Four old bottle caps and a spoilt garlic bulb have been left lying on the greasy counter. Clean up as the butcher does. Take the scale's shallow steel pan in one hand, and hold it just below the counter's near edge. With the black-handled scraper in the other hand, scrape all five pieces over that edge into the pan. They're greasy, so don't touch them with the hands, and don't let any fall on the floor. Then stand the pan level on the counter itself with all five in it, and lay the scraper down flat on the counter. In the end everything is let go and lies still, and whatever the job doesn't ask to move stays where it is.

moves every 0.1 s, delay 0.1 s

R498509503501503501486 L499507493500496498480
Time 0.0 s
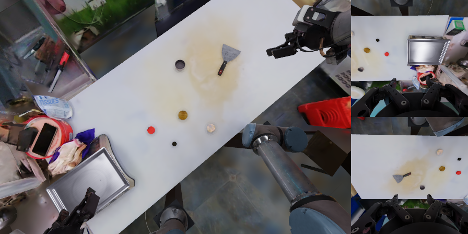C581 R587622333470588536422500437087 L427621207471587539422502437087

R496519505502507501486 L497514487501492495480
R492538511503514502463 L495529474502483491460
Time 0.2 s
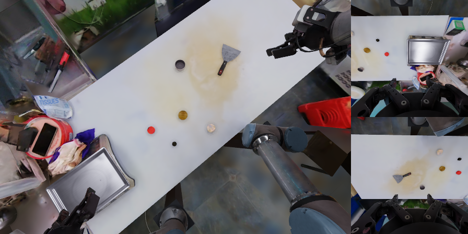C581 R587623333470588537421500438087 L427621206471587539423503436087

R489555515505520503463 L493541463503476487460
R486573520506527503467 L491555453505467482460
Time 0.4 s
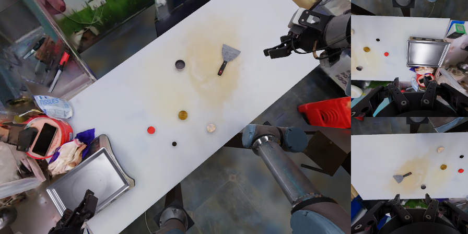C581 R586628335472587540418500443073 L427625203471588537428506430067

R483586523508532504472 L491565446507461479460
R481595525509536504483 L491573444510457478469
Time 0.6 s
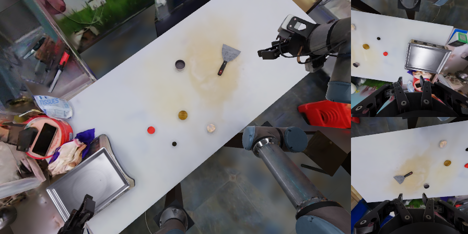C581 R585637338476586545412500453050 L425632197473590535440513421047

R480601526510537504495 L492577445512455477476
R480603525510538503500 L492579448515454478486
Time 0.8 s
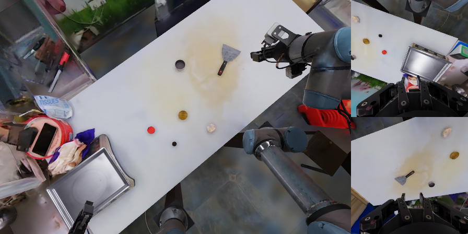C581 R582649341483584551406501467045 L424641190475591534457521412029

R480604525511539503500 L492579451517453479494
R480604524511539502500 L490579454519453481500
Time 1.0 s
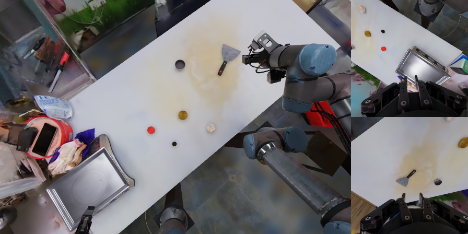C581 R580662345490582557402501482045 L423650184477591535477530408023

R480604524511539501500 L489579457521452483500
R480603523511538500500 L486578459522453485500
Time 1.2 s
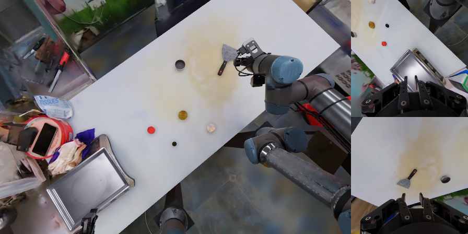C581 R578674348500579561400500499045 L422660178477589538498539408023

R480602523511538499500 L483578460523453487500
R482592520510534498500 L483570464522459490500
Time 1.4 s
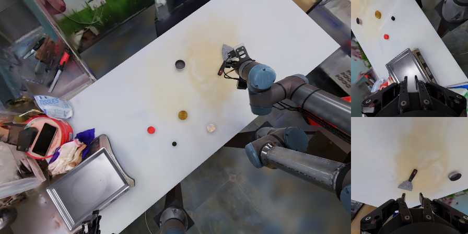C581 R575687351510577563401500515045 L420669174474587541518547413023

R484582518509530498500 L483562468520463493500
R488563514507523498500 L487547474516472495500
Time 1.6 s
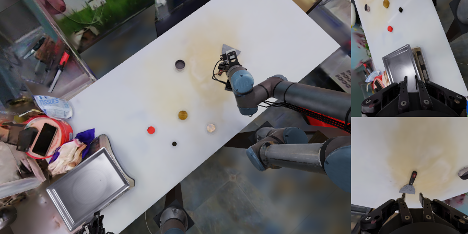C581 R573698354520574564404500529045 L417678169470584544535553423023

R491547511505517498500 L490535480512479497500
R494530507503511499500 L494523487507486498500
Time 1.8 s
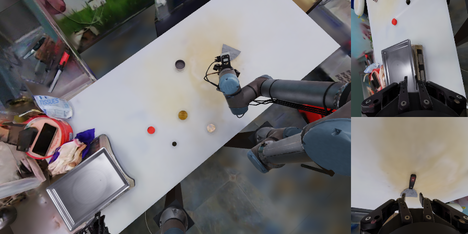C581 R572705355527572564408500538045 L416683166466582546544557431023

R496518504502507499500 L497514492504492499500
R498509502501503500500 L498507496502496499500
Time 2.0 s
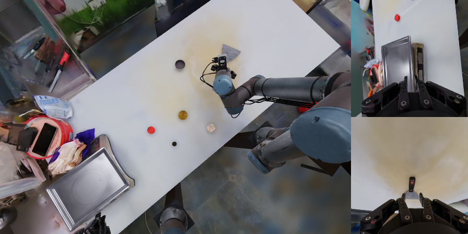C581 R571708356530571564409500542045 L415686165464581546548559435023

R499505501 L499504498
R499502501
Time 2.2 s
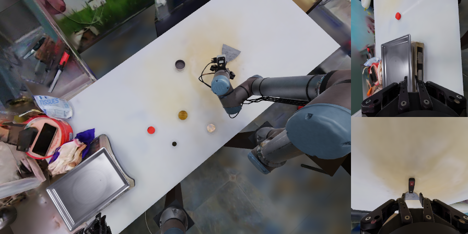C581 R571709356530571563410500543045 L415686165464581546549559436023

hold
hold
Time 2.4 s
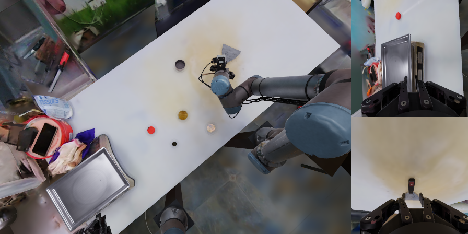C581 R571710356530571563410500543045 L415687164464581547549559436023

hold
hold
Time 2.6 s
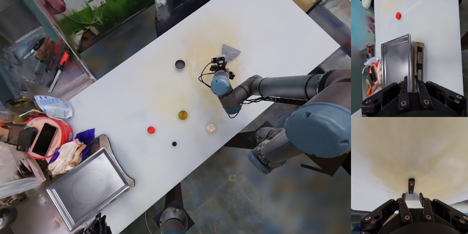C581 R571710357530571564410500543045 L415687164464581547550559436023

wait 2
R503506505 L496508503503500502500
R506512511500501500500 L492516507505500504500
R511521519 L487524511509500507500
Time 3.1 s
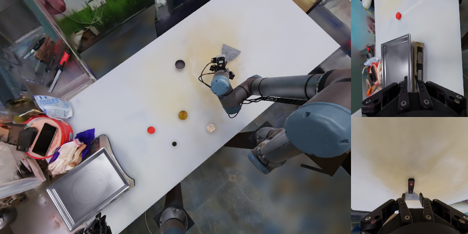C581 R571710357530571564410500543045 L414688165463580547549560437023

R514528525 L485529514511500509500
R514530525 L484528516513500510500
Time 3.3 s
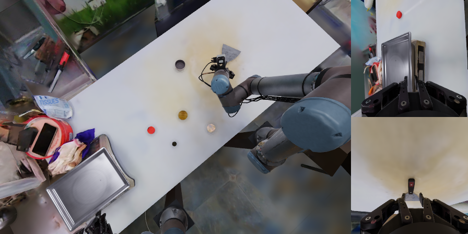C581 R572713360531571563410500543045 L412691166461577551547564439023

R514530524 L485525517514500511500
R511526520 L487520516513500510500
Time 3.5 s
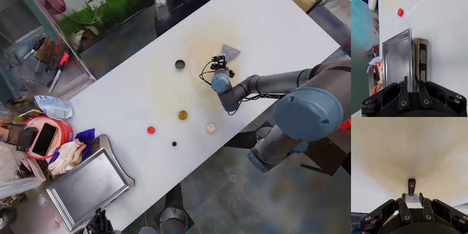C581 R574717363531571563410500544045 L410695169458572555544569443023

R510523517 L489516515511500509500
R507516512 L493511511508500507500
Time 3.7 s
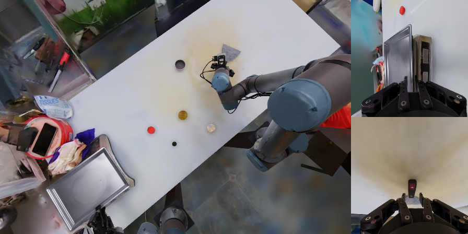C581 R575720365531571563410500544045 L408697171455567559541574447023

R505511508 L495507507505500504500
R503506505500500500460 L498505504503500502477
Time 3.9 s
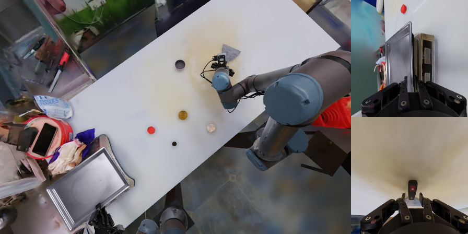C581 R576722366531571563410500544045 L408698172453564561539577449023

R502504503500500500460 L499503502502500501477
R502502502500500500460 L500503500501500501477
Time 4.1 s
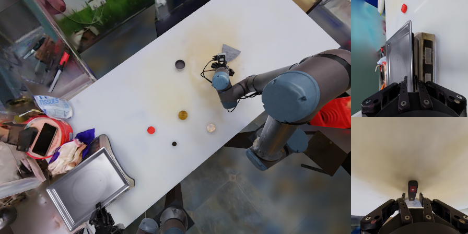C581 R576722367531571563410500544045 L407699172452563561539578450023

R502501502 L500502499
R502501502500501500466 L501502499500500500490
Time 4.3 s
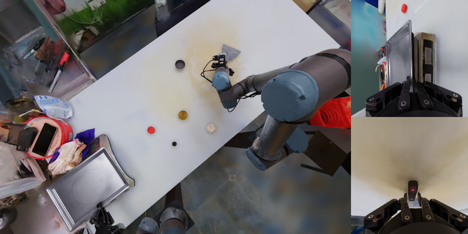C581 R576722367531571564410500544026 L407699172452563561538578450006

R501500502500501500474 L501502499500500500494
R501497501500500499474 L501497499500500500494
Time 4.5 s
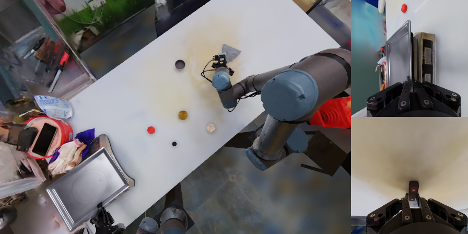C581 R577722368531571564410500544026 L407699172452563562538578450006

R501493500500500499474 L500493499500500500494
R501482499 L500482500
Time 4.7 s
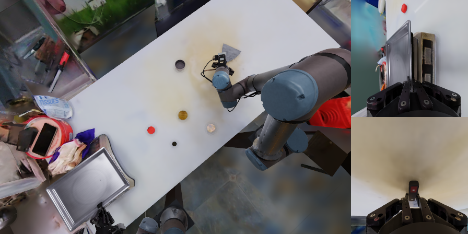C581 R577722368531571563410500544026 L408699172452563561539578450006

R500471499 L499471501
R500459498 L498459502
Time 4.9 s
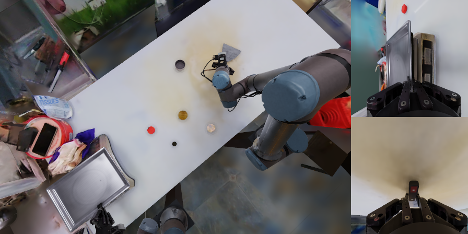C581 R577720368531571563410500544026 L408697172453563561539578450006

R499452498 L498450502
R499454497 L498452502
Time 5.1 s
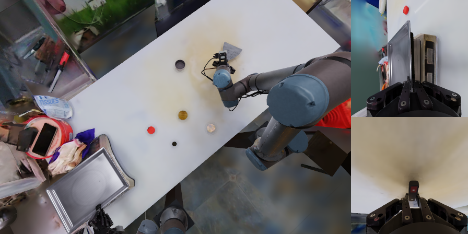C581 R577715368531571563410500544026 L408692172452563561539578450007

R499458498 L499456502
R499470498 L499468501
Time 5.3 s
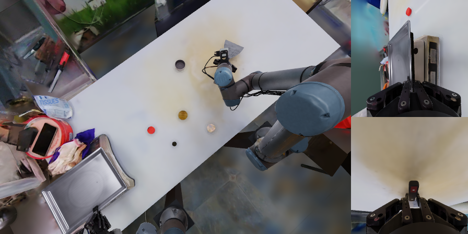C581 R577710367531571563410501544026 L407687172452563561539578450007

R500480499 L499478501
R500488499 L499487501
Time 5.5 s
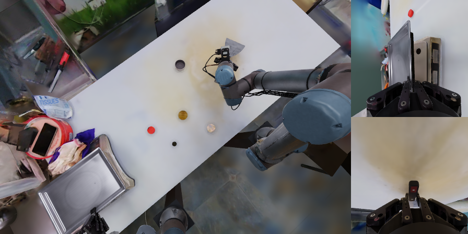C581 R577707367531571563410501544026 L407683172452563561539578450007

R500493499 L499492501
R500495500 L499495501
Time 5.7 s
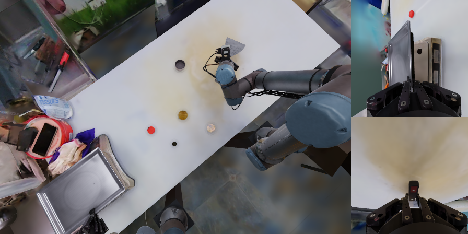C581 R577706367531571563410501544026 L408682172452563561539578450007

R500497500 L499497501
R500498500 L499497501
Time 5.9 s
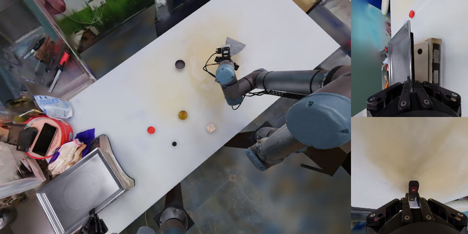C581 R577705367531571563410501544026 L407682172452563561539578450007

hold
hold
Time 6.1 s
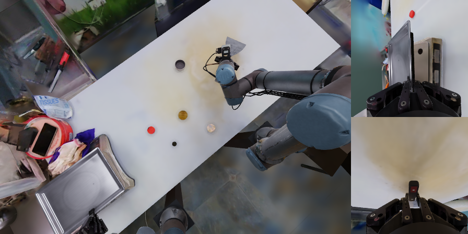C581 R577705367531571563410500544026 L407681172452563561539578450007

hold
hold
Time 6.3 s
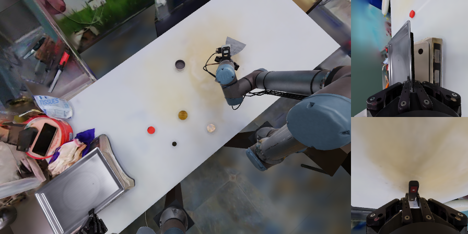C581 R577705367531571564410500544026 L407681172452563562538578450007

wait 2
L501499510
L502497521
L505492542
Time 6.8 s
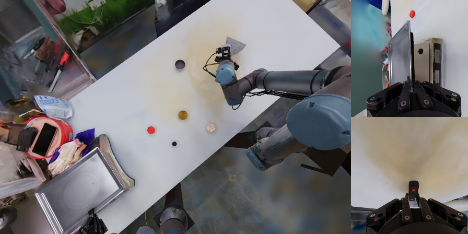C581 R577705367531571564410500544026 L407681174452563561538578450007

L508488560
R499499497499500501490 L515486578
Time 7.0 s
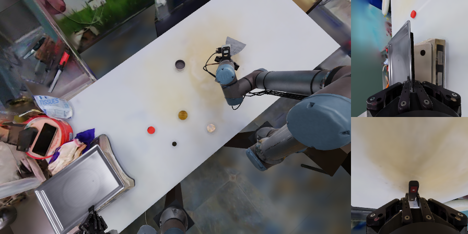C581 R577705367531570564410500544026 L408680179452563561538578450007

R498498494497499501490 L522485590
R497495489495497502490 L533487596
